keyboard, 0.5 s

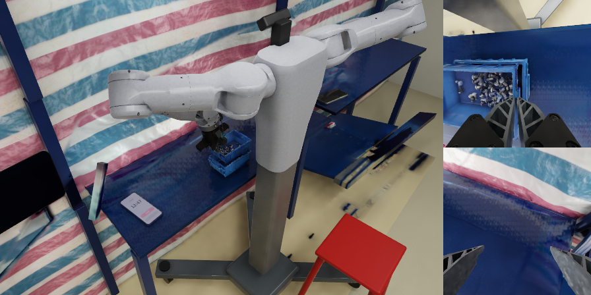R 299 767 1395, -53 82 22, 39 1 92, 82. L -21 852 994, 19 96 19, -71 26 -65, 2. Camera 968, 0 64 77, 100 0 0

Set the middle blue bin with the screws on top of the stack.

L> f12 x2
